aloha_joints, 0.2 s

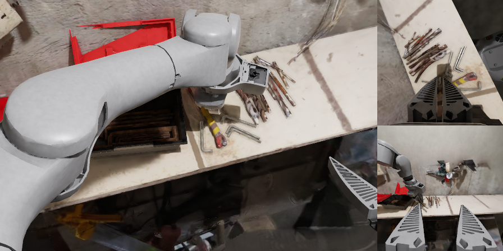R joints -128 3 9 -164 5 -16 7, 342 -259 220, 94 1 -34, 1 -100 1, 119. L joints -30 1 108 -58 -19 35 -47, 612 -81 18, 25 -12 -96, -91 32 -27, 12. Camera 64 83 874, 51 -9 -86, -18 -98 0
[-0.528, 0.020, 1.893, -1.021, -0.332, 0.611, -0.818, 0.10, -2.235, 0.059, 0.158, -2.868, 0.091, -0.280, 0.116, 0.99]

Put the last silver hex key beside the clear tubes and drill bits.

[-0.547, 0.036, 1.889, -1.060, -0.339, 0.630, -0.821, 0.11, -2.235, 0.059, 0.158, -2.868, 0.091, -0.280, 0.116, 0.99]
